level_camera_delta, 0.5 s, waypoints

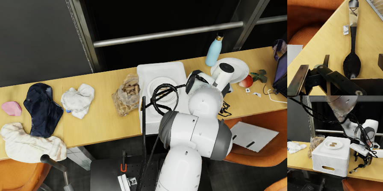R 352 1142 528, -6 99 -9, -81 0 58, 83. Camera 1188, 0 89 46, 100 0 0

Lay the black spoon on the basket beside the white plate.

R498536497501501500499
